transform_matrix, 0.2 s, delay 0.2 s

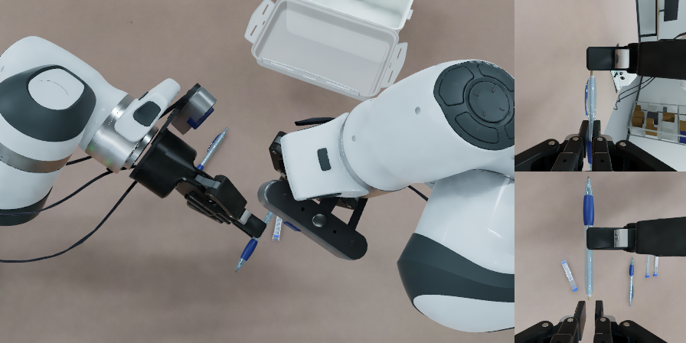R 287 -56 169, 24 33 -91, 43 81 40, 14. L 224 -5 161, -45 -80 -41, -24 -33 91, 8. Camera 0 -3 799, 43 -1 -90, 0 -100 1
right matrix: -0.870 0.433 0.237 0.287 0.491 0.806 0.331 -0.056 -0.048 0.404 -0.914 0.169; gripper: 0.014
left matrix: 0.862 -0.243 -0.445 0.224 -0.505 -0.333 -0.796 -0.005 0.045 0.911 -0.409 0.161; gripper: 0.008

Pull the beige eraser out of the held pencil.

right matrix: -0.872 0.429 0.235 0.283 0.487 0.808 0.332 -0.053 -0.048 0.404 -0.914 0.169
left matrix: 0.862 -0.244 -0.445 0.224 -0.506 -0.334 -0.795 -0.005 0.045 0.910 -0.411 0.161; gripper: 0.000
